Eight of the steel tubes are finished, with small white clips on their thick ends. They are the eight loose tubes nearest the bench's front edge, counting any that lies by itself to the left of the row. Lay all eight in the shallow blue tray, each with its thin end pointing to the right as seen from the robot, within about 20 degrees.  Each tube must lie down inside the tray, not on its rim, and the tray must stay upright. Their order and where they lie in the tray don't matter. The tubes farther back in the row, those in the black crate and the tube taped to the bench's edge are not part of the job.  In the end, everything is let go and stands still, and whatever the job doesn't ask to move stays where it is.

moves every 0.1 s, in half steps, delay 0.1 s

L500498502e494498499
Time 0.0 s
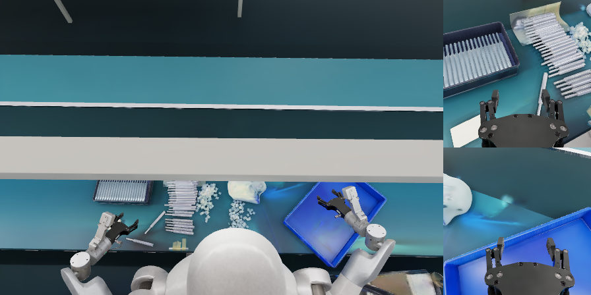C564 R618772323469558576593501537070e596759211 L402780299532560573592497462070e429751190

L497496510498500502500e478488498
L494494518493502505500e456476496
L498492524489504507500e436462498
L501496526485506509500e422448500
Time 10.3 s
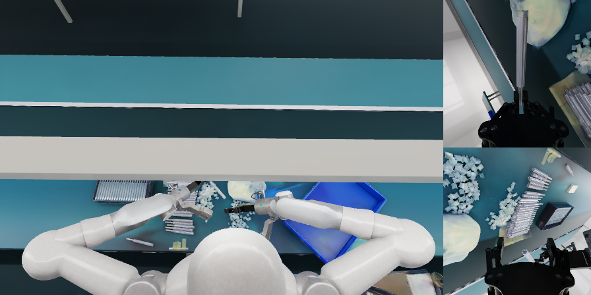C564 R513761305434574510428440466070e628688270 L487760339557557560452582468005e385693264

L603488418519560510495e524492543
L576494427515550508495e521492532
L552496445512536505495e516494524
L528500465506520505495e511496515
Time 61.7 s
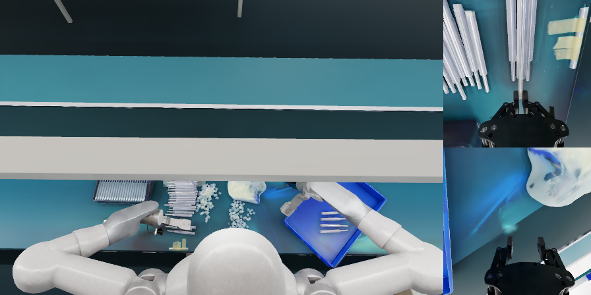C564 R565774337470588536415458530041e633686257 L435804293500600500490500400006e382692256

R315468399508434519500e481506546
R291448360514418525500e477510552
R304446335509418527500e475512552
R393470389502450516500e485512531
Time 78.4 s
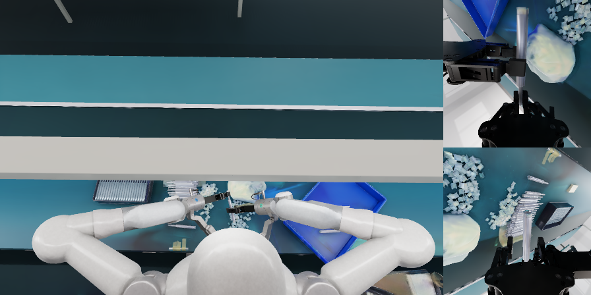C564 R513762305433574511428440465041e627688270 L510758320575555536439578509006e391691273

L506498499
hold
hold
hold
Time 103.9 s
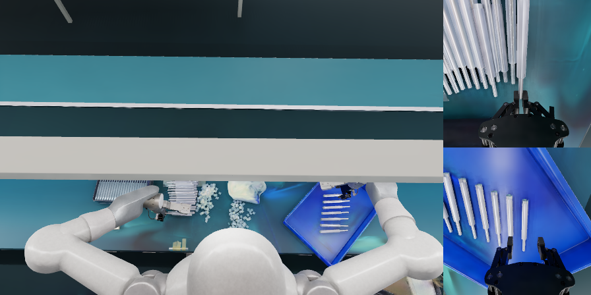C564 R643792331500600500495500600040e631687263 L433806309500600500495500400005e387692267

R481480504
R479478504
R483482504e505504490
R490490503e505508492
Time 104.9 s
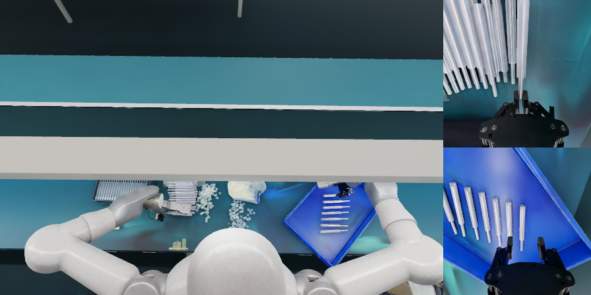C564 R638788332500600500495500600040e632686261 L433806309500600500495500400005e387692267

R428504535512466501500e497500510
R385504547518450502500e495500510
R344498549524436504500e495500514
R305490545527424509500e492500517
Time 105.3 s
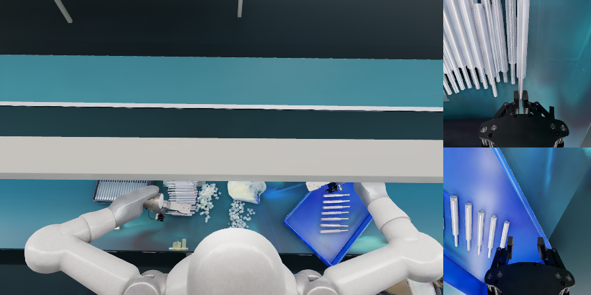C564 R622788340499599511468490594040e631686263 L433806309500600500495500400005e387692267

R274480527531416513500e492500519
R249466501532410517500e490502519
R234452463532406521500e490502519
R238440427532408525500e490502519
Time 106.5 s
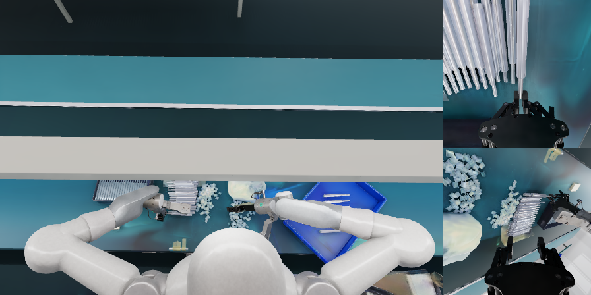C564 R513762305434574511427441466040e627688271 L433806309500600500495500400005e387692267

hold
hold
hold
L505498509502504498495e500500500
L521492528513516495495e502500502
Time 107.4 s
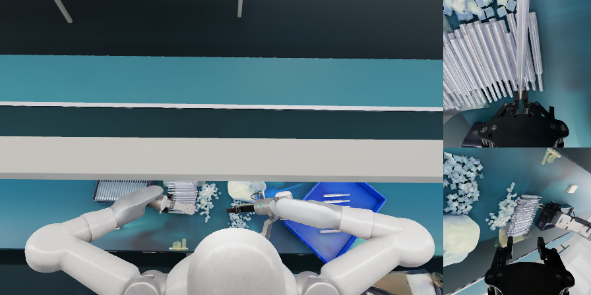C564 R513761304434574510428440465040e627688271 L444801322508597522471523407005e387691268

L655416562552570479495e509500515
L669402539553572477495e509498515
L672394507551572477495e510500517
L669394477546572479495e511500515
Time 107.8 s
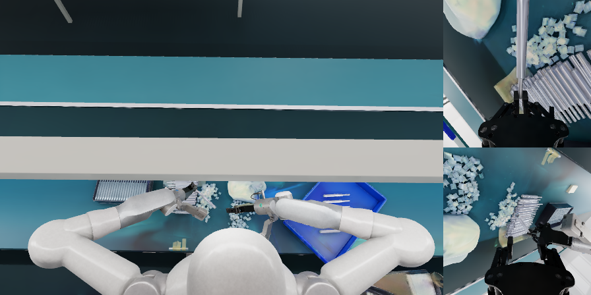C564 R513761304434574510428440465040e627688271 L476782334539580546439560447005e389691271

L651400453540568480495e509500515
L629412439534562481496e509500513
L599428436527552487496e507500511
L570448443521538490496e505500509
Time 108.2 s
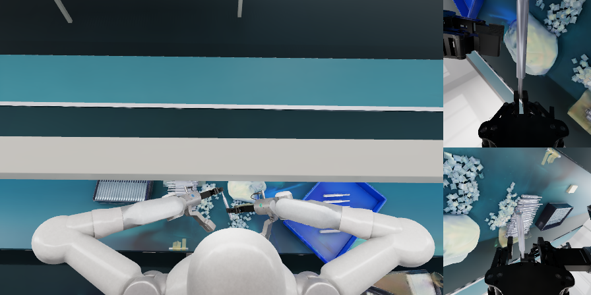C564 R513761304434574510428440465040e627688271 L503764327567561542435576494005e390691273

L542470462513522493496e503502506
L518490484502510498496e502502504
L507498495
hold
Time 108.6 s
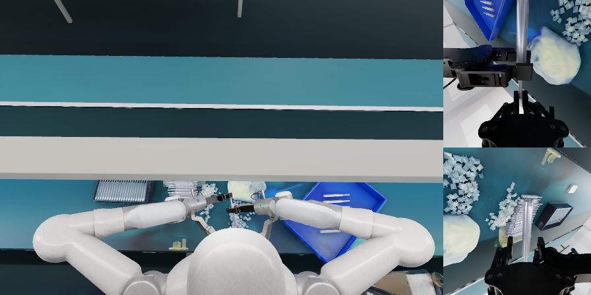C564 R513761304434574510428440465040e627688271 L512757319577554534439578513005e391691274

hold
hold
R500500500500500500460
R500500500500500500460
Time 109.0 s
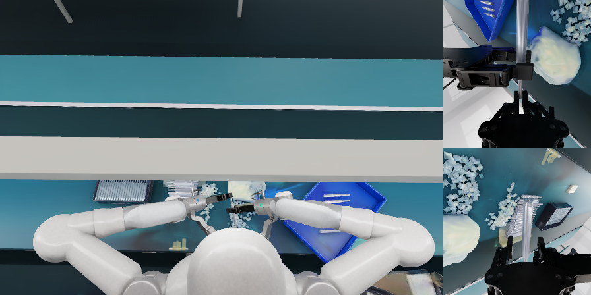C564 R513761304434574510428440465035e627688271 L512757319577554534439578513005e391691274

R500500500500500500472
R500500500500500500490
R500500500500500500490
R500500502500500500489
L500500500500500500521
L500500500500500500521
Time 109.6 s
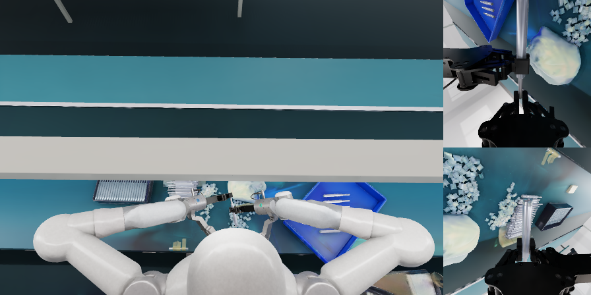C564 R512761305434574510428440465012e627688271 L512757319577554534439578513007e391691274

L500500500500500500517
hold
hold
hold
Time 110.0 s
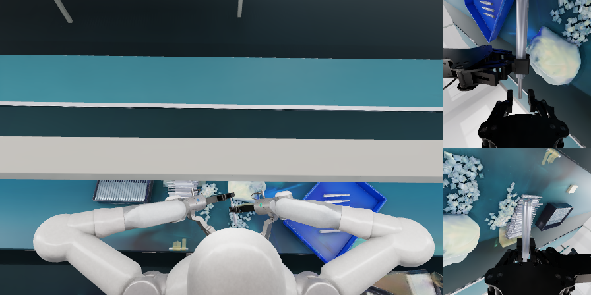C564 R513762305434574510428440465012e627688271 L512757319577554534439578513025e391691274

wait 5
R505504509500504498490e500500498
R523514532496514496490e502500496
R550528565491526493490e503502494
R581544595485540488490e505502492
R613556612482552484490e507502491
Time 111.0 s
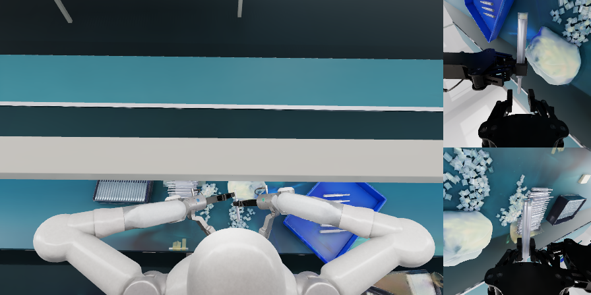C564 R519765313438577515422441478012e627688270 L512757319577554534439578513025e391691274

R643564621480560484490e507502489
R673568620478566482490e507504487
R702570607476572481490e510504485
R720568587474576483490e510504485
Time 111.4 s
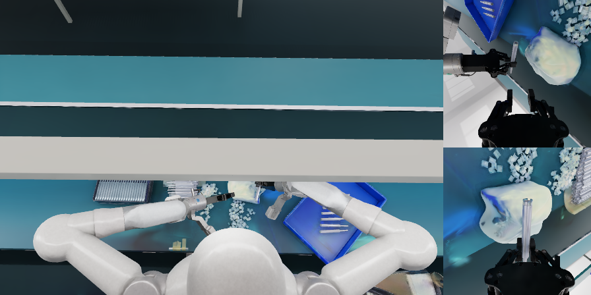C564 R544776334454585524415450517012e628688269 L512757319577554534439578513025e391691274

R737562564474578483490e510504485
R741552540476578483490e508504485
R740542516475576485490e508504485
R728530495479572490490e507504487
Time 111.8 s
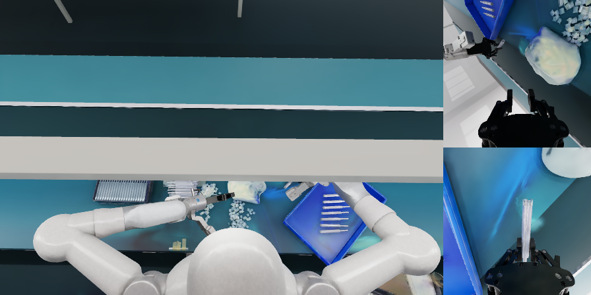C564 R596790348480595524439469573012e630689266 L512757319577554534439578513025e391691274

R709520479481566490490e508504485
R686510467483560492490e507504487
R657504462488552495490e505502488
R627502458490542495490e505502488
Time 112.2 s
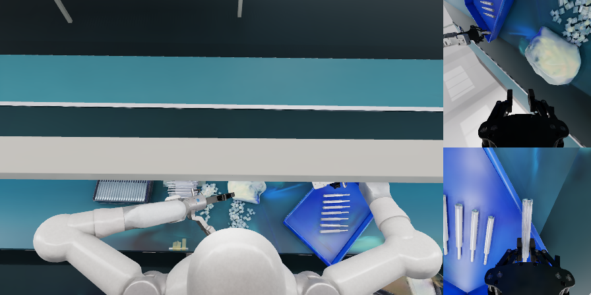C564 R635793344494598517477482596012e631690264 L512757319577554534439578513025e391691274

R592496469494530497490e505502492
R554496481496518498490e503502494
R523500488498508498490e502500498
R505502494
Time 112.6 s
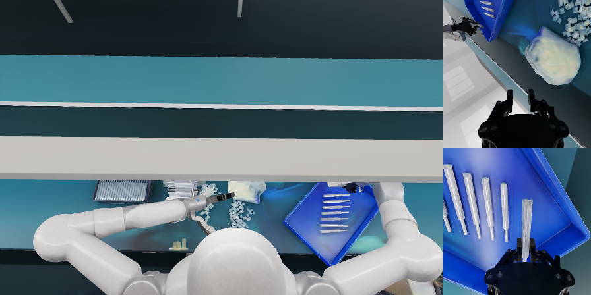C564 R651792339499599514495486599012e632690262 L512757319577554534439578513025e391691274

R502502496
hold
hold
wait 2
R500512498 L500500500500500500540
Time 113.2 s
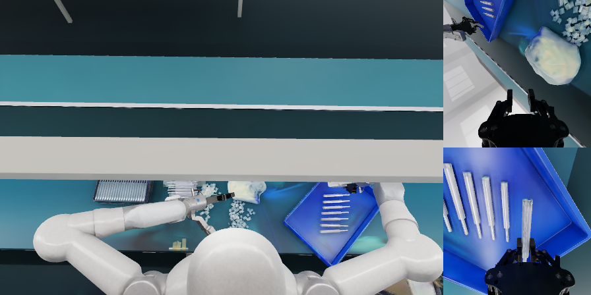C564 R651792339499599514495486599012e632690262 L512757319577554534439578513025e391691274

R500524498 L500500500500500500540
R500526496 L500500500500500500532
R498528498 L500500500500500500513
R498530498
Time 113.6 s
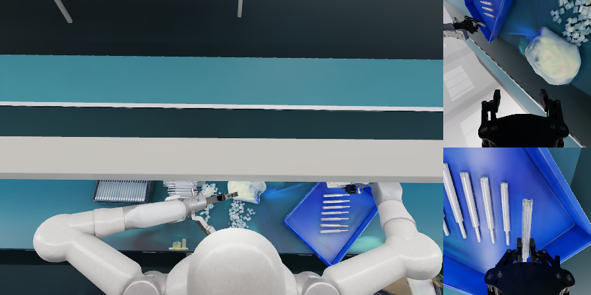C564 R652796339499599515496485599012e632691263 L512757319577554534439578513066e391691274

R498526498
R500526498
R498530500
R498526498
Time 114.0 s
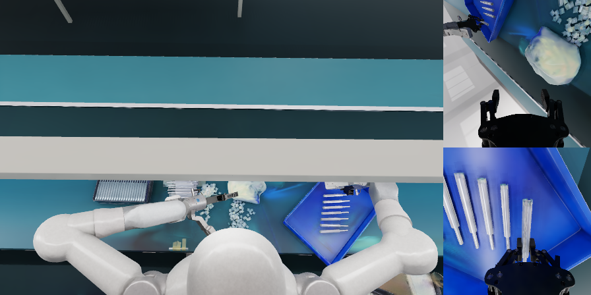C564 R652801339500599515496485599012e631693266 L512757319577554534439578513068e391691274

R496524498
R498526500e488506523 Le504490502
R496524500e488504523 Le504490502
R500520498
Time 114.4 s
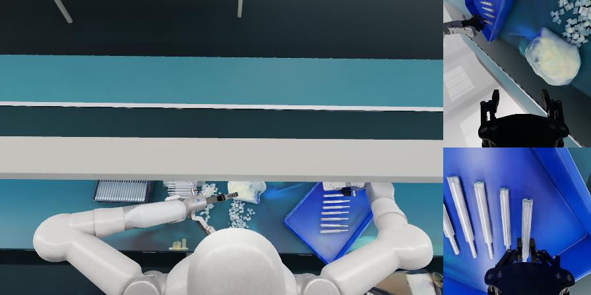C564 R651806339499599515496485599012e629694269 L512757319577554533439579513068e391691274

R500514500
R500512498
R498506500498498500514
R496502500498498500510
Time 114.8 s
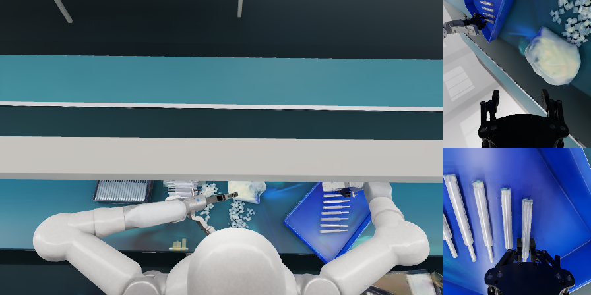C564 R652809339500599514495486599012e628695270 L512757319577554534439578513068e391690275

R496500500500500500508
hold
hold
hold
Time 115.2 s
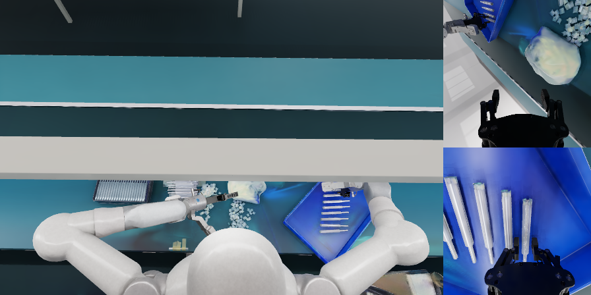C564 R651809339499599514495486599021e628695270 L512757319577554534439578513068e391690275

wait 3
R500492500
R500484500
R502482500
R502486498
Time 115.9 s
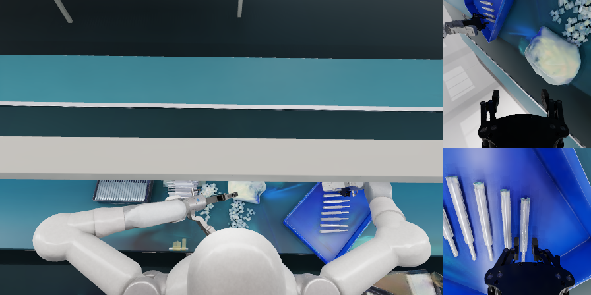C564 R651807339500599515495485599021e629694270 L512757319577554534439578513068e391690275

R502480498498500500540
R500474498498500500540
R500478500500500500538
R500478498500500500519
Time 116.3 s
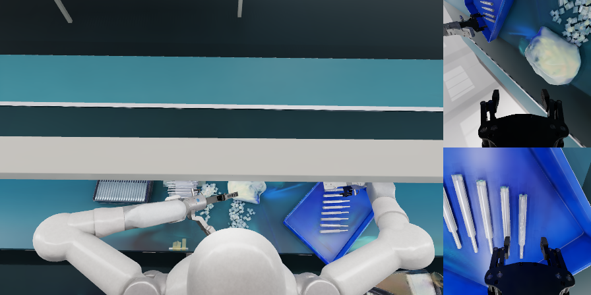C564 R651803339500599514495486599056e629692268 L512757319577554534439578513068e391690275

R502476496500500500508
R502478498
R502480498
R500482498
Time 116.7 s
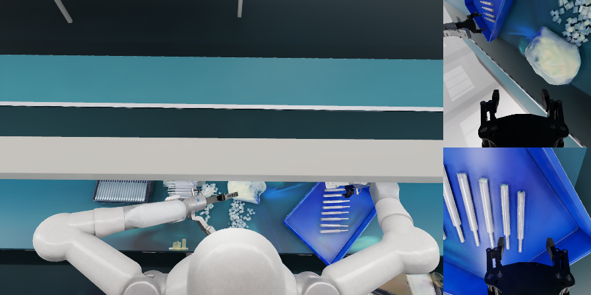C564 R651798339499599514495485599069e630690266 L512757319577554534439578513068e391690275

R500482498
R500484498
R502486498
R502488498
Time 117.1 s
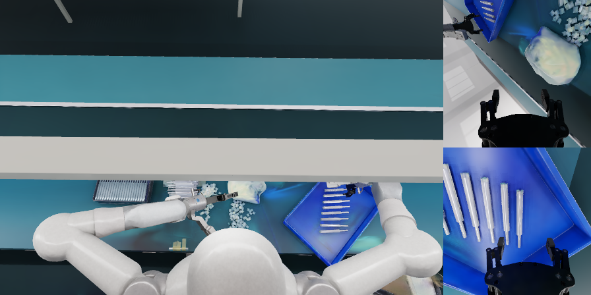C564 R651795339499599515495485599069e631689264 L512757319577554534439578513068e391690275

R500490496
R500490496
R500490496
R502492498
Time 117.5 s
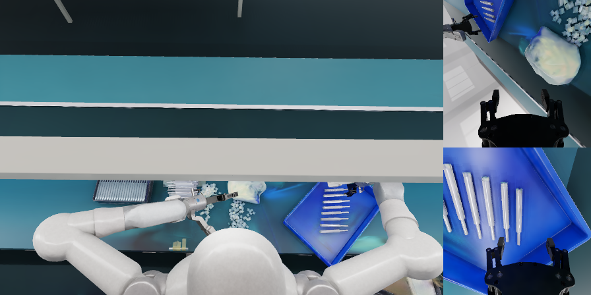C564 R651792339499599515495485599069e631688263 L512757319577554534439578513068e391690275

R500494498
R500494498
R500494496
R502494496e505508490
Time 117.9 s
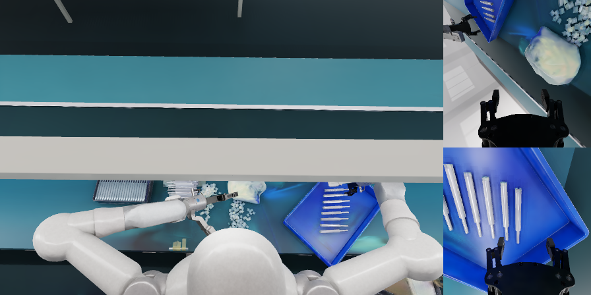C564 R651791339499599515495485599069e632688262 L512757319577554534439578513068e391690275

R502494496e505510490
R498496498
R498496496
R500494498
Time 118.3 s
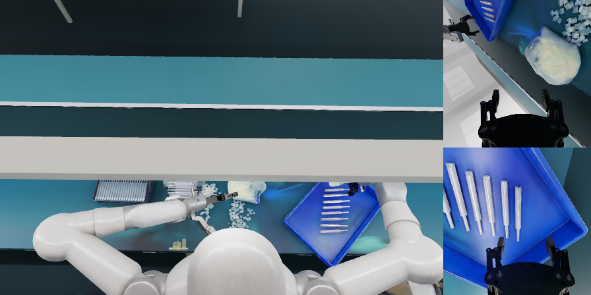C564 R651789339500599514495486599069e632688261 L512757319577554534439578513068e391690275

R500492500
R500492500
R500494500
hold
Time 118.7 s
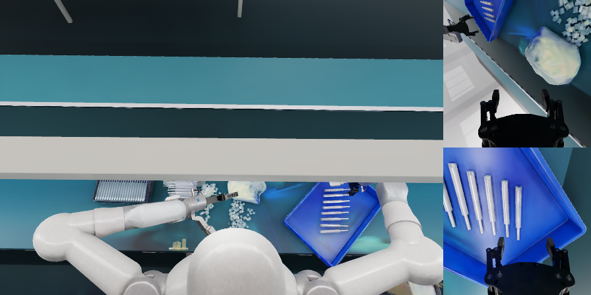C564 R651788339500599514495486599069e633688260 L512757319577554534439578513068e391690275

hold
hold
hold
hold
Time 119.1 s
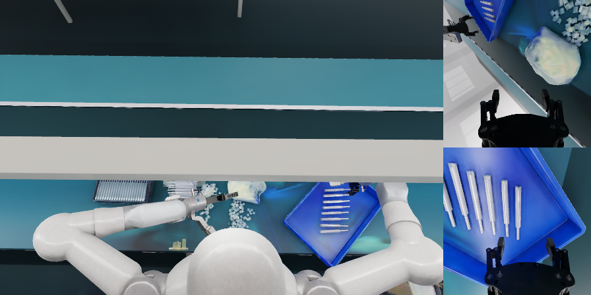C564 R652788339500599514495486599069e633688260 L512757319577554534439578513068e391690275

hold
hold
hold
hold
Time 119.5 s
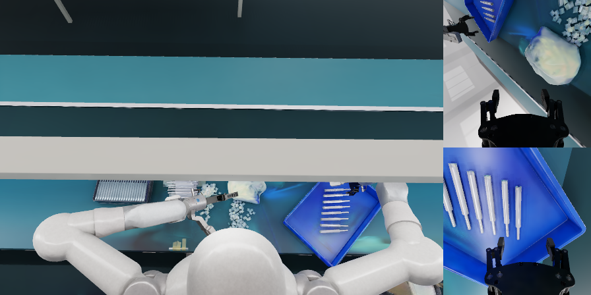C564 R652788339500599514495486599069e633688260 L512757319577554534439578513068e391690275

hold
hold
hold
hold
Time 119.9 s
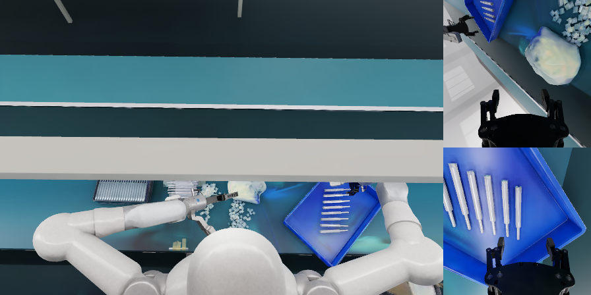C564 R652788339500599514495486599069e633688260 L512757319577554534439578513068e391690275

done
